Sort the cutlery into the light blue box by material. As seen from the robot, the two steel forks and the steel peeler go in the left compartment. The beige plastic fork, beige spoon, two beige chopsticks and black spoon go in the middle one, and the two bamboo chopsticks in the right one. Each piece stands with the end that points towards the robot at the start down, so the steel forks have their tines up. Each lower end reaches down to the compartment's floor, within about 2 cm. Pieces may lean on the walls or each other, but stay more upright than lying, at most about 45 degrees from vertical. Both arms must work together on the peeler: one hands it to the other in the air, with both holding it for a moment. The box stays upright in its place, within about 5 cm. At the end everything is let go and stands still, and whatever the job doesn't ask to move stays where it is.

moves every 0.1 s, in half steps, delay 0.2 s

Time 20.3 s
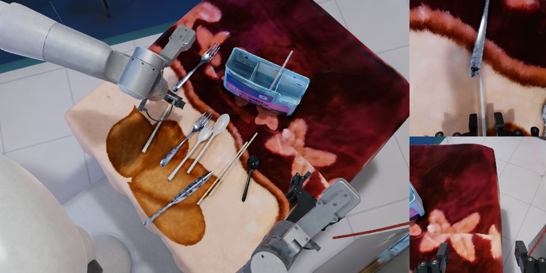C573 R552693286557558558570502429071e465686192 L475739350512597522588500453018e393661359

hold
L499526503
L499552503
L495556498
L496546497e515500499
L497528499e516492506
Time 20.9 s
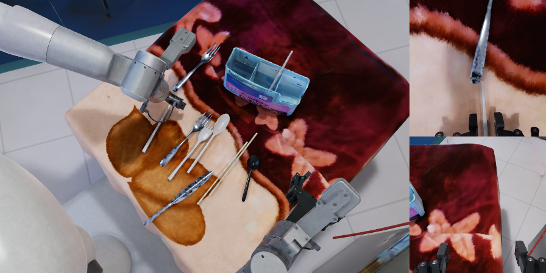C573 R552693286557558558570502429071e465686192 L475747350512597522588500453018e394661358

L500512504
L501506502501498502489
L502508499500498500489
L500506500500500500485
L498504501500500500493e505490506
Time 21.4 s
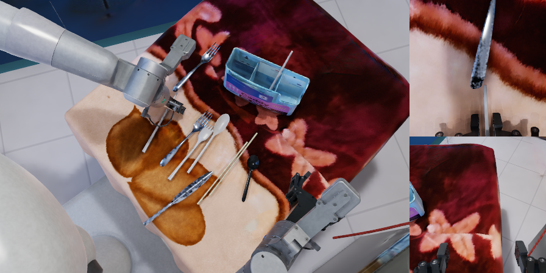C573 R552693286557558558570502429071e465686192 L475751350512597522589500454007e396661358

Le507490505
hold
hold
L498480501
L498460501
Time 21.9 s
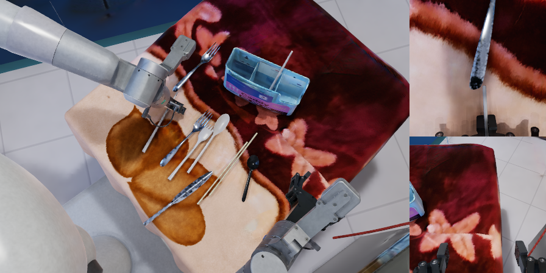C573 R552693286557558558570502429071e465686192 L475751350512597522589500454004e397660359

L504446500
L506446499
L504468500
L504488500e504486509
Le505488506
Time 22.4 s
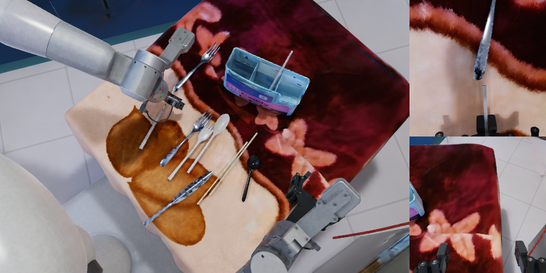C573 R552693286557558558570502429071e465686192 L475742350512597522589500454004e396657361

L503496501
hold
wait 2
L519474502511506490497
L537450507522510481497
L544440503526510476497
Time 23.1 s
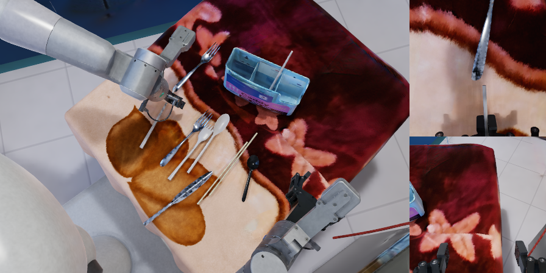C573 R552693286557558558570502429071e465686192 L476740351515596525588499452004e396655362

L543442501526510476497
L544442499526512476497e516480510
L545442500526512476497e520478510
L546440502529512477497
L543442501527510478497
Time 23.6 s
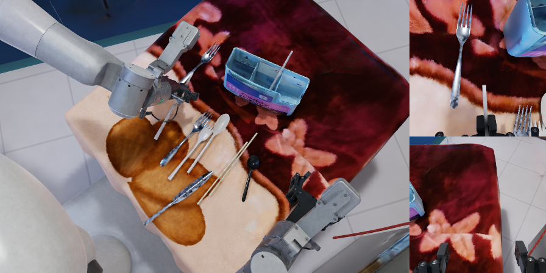C573 R552693286557558558570502429071e465686192 L488725353538581545582493444004e398653363

L544442499526510476497
L545442500526512476497
L544444499526512476497
L543442501526510476497
L542444500525510479497
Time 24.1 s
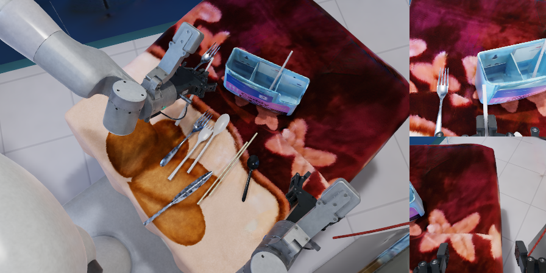C573 R552693286557558558570502429071e465686192 L500709354558557558575491434004e402652363

L544442503527510478497
L543444506526510476497e504518489
L543446506526510476497e497526486
L543454506525508479497
L546452504527508478497
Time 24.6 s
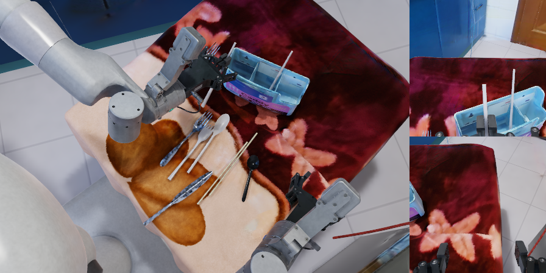C573 R552693286557558558570502429071e465686192 L511693355574527562566492425004e405653362

L554456505526510476497
L560462509527510478497e511532477
L564484513526508481497e516546465
L563516516520506481497
L553520512515504486497
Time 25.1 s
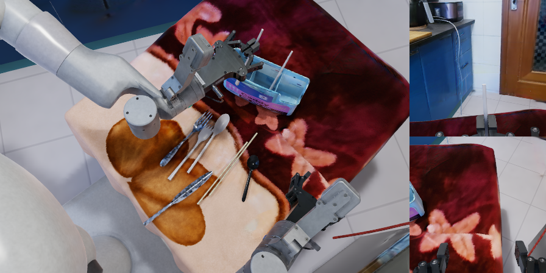C573 R552693286557558558570502429071e465686192 L526682357582496558558499418004e409658358

L529542508510502493497
L512564503505502497497e507542459
L504568503e500544460
L495568503
L492570502
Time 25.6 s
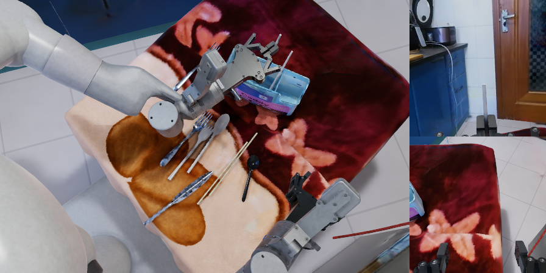C573 R552693286557558558570502429071e465686192 L533693359583485554555501417004e414667349

L490564498
L495560504495500504497
L501554511491500504497
L502548513491500504497e498518479
L502530508495500503497e497514484
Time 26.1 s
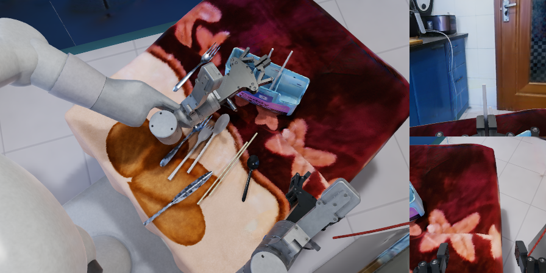C573 R552693286557558558570502429071e465686192 L532708360583488555555499417004e414672343

L501524511491498504497
L506522513489498505497
L506518513490500507497
L505514511492500506497
L504510509495500503497
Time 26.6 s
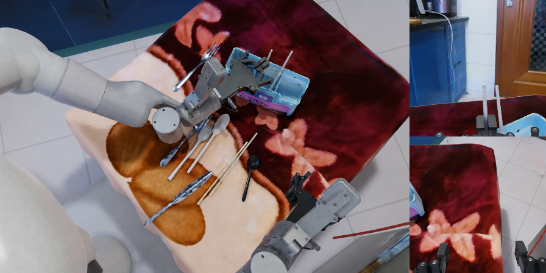C573 R552693286557558558570502429071e465686192 L533715362583497556556495417004e414674341

L505510506495500503497
L504512509493500504497
L504510509493500504497
L504506507
L502502504
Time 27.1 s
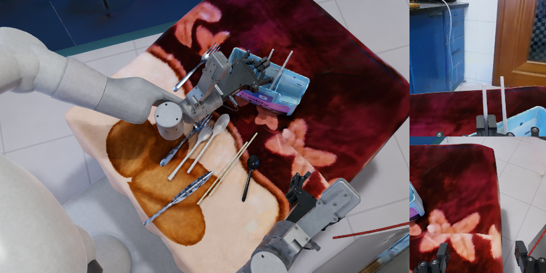C573 R552693286557558558570502429071e465686192 L534718364583503556556491417004e414674341

hold
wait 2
L501500502500500500516
L502500499500500500516
L502498499500500500513
hold
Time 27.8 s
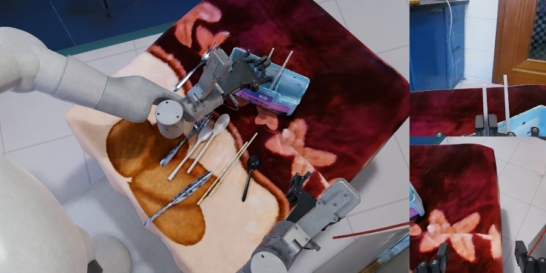C573 R552693286557558558570502429071e465686192 L534718365583503556556491417016e414673341

hold
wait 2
L475492485
L451486468
L440488458
L461494470
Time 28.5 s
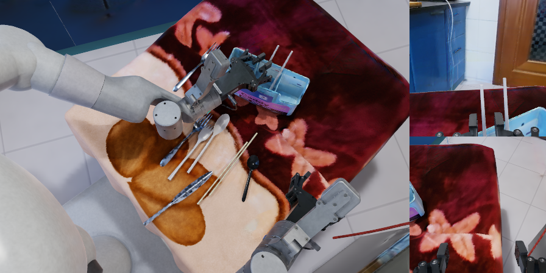C573 R552693286557558558570502429071e465686192 L530716363583503556556491418018e411673343

L458496487489500514500
L445494498481498525500
L452490515477496527500e441474538
L468496525477496527500e457476530
L474498528477498527500
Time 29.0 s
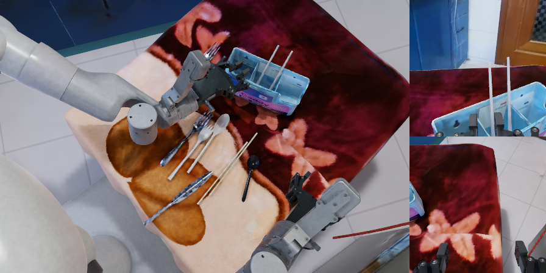C573 R552693286557558558570502429071e465686192 L517715360580522556559491420018e399669351

L475496530478498528500
L477494531478496528500
L478494533479496526500
L478496533479496526500
L477500536478496528500
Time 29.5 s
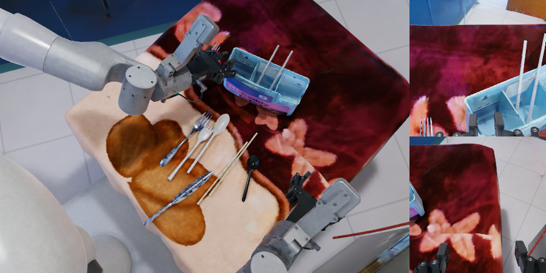C573 R552693286557558558570502429071e465686192 L510717367568554550564490424018e393662358

L481502534480496528500
L481504538480496528500e511488508
L481514538478496528500e518492505
L484518537477494527500
L488526535478494528514
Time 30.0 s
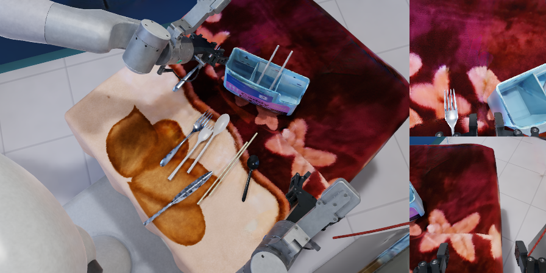C573 R552693286557558558570502429071e465686192 L503719374548579538568493427018e396657361

L491534536478496528514
L496544533482496527510
L499546530485496523500
L500540518486496518500
L499532516489496514500
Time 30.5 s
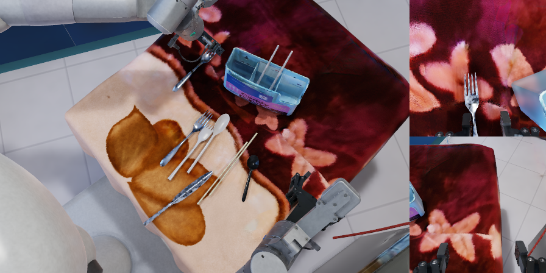C573 R552693286557558558570502429071e465686192 L501729381526594523572497430032e406655361

L500528513490498512500
L503524510491498509500
L502520508495498507500
L500516504496498506500
L500514504496500506500
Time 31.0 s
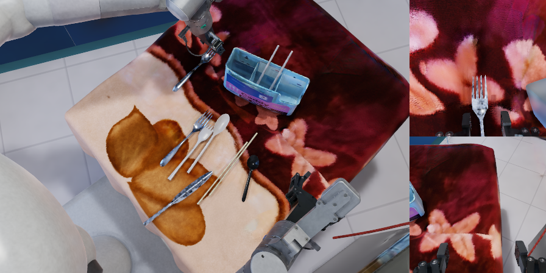C573 R552693286557558558570502429071e465686192 L501735384516597516573499432032e416654358

L500514504496500506500
L501514506496498506500
L500512504495498504500
L499506503
hold
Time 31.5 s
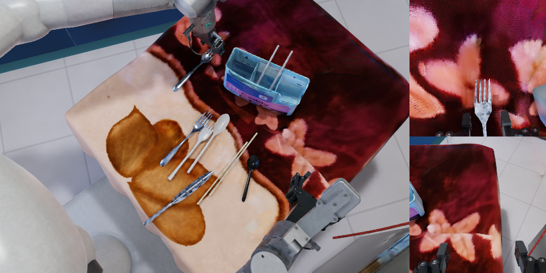C573 R552693286557558558570502429071e465686192 L501739385511599512574500433032e421653356

hold
hold
L506520508
L511536514499502503500
L511540513
L511536513
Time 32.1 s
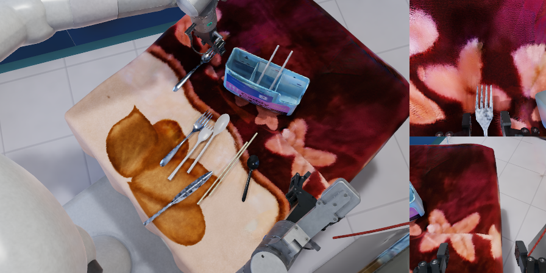C573 R552693286557558558570502429071e465686192 L502743387511599511573500432032e425653354

L504532509
L502526504
L500516500
L500510500
L501506502500498500490
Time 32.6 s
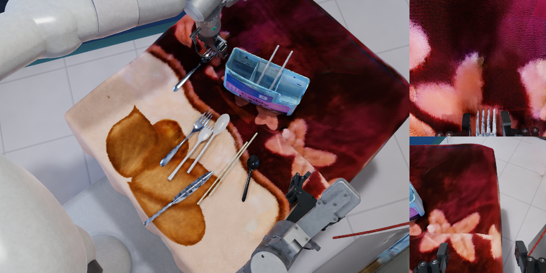C573 R552693286557558558570502429071e465686192 L503750388510599511573500432032e435652348

L500506500500498500490
L500502500500500500486
L500502500500500500491
L500502500500500500494
L500502500500500500494
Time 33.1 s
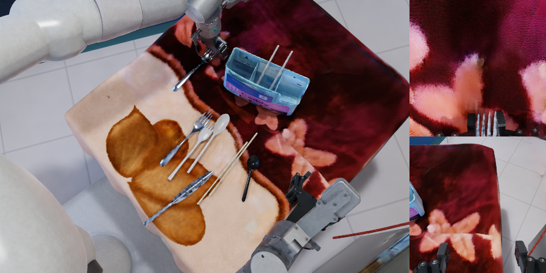C573 R552693286557558558570502429071e465686192 L503751389510599511574500432021e436652347

L500500500500500500494
L500480500500500500504
L500460500
L501450502
L502452499
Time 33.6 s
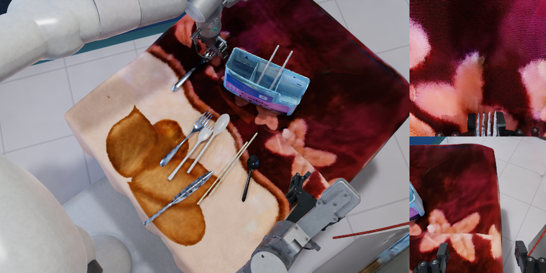C573 R552693286557558558570502429071e465686192 L503747389509599511574501433021e434651348

L504472498
L502490499
hold
hold
hold
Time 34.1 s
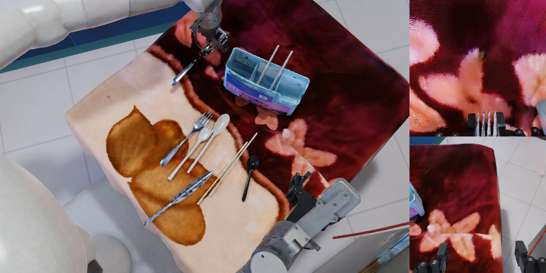C573 R552693286557558558570502429071e465686192 L503741389510599511574500432021e427651354

hold
L502486499510502488506
L503470501520504477500
L498466501524504473500
L499464498526504472500
L500458491524506471500
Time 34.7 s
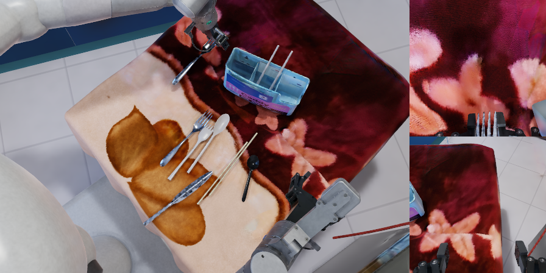C573 R552693286557558558570502429071e465686192 L504736390523595523573499431021e416653358

L498454492524506473500
L501448488524504473500
L503444483524504473500
L504440480524506473500
L504436480524506473500
